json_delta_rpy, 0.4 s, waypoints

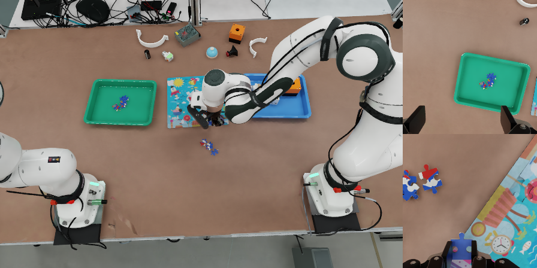R 293 -48 50, 4 1 -100, 80 60 4, 26. L 530 491 506, 0 4 -100, 10 -99 -4, 90. Camera -233 9 1076, 41 0 -91, -4 -100 -1

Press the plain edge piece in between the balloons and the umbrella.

{"right": {"position": {"x": 148.4, "y": 17.3, "z": 5.9}, "rotation": {"roll": -0.8, "pitch": 2.4, "yaw": 29.8}, "grip": 0.18}}
